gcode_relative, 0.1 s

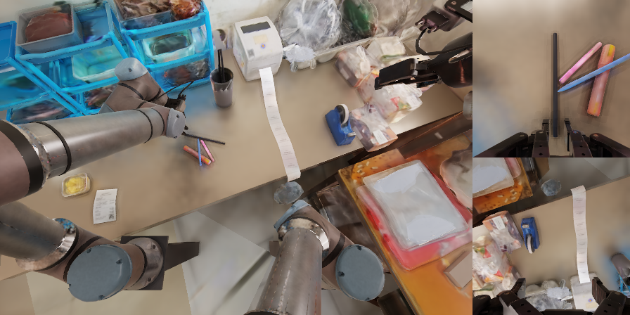R 379 -357 423, 48 3 -88, -4 100 1, 87. L 485 203 44, -6 -25 -97, -97 25 0, 22. Camera 76 -16 746, 38 0 -93, 0 -100 0

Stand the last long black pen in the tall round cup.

T1 G91 G1 X0.0 Y0.0 Z0.0 A0.0 B0.0 C0.0 S87.6
T2 G91 G1 X0.1 Y-0.1 Z-5.1 A0.0 B0.0 C0.0 S21.6
